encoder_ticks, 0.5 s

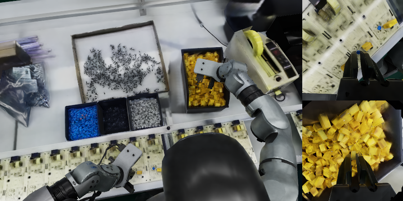R joints -75 -39 54 44 7 29 48, 416 -180 94, 42 14 -90, 85 -42 33, 8. L joints -20 91 -35 -48 -92 50 16, 115 136 81, 8 -34 -94, -69 -70 19, 7. Camera 64 81 798, 37 -5 -93, -13 -99 0
1191,1603,2666,2553,2133,2377,2593,8,1824,3084,1647,1499,1003,2614,2229,7

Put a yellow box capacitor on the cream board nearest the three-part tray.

1307,1404,2584,2070,2246,2599,2592,0,1824,3109,1657,1490,988,2606,2220,22
